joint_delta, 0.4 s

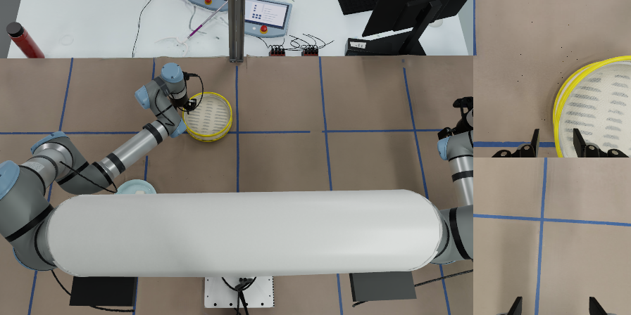R joints 90 -95 96 -90 131 -1, 453 -841 210, -1 -4 -100, 2 -100 4, 88. L joints -50 -138 -64 -103 -123 -51, 665 236 84, 0 0 -100, -1 -100 0, 48. Camera -154 17 1636, 36 -1 -93, -2 -100 0

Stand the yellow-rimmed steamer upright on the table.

L508495531470505492485
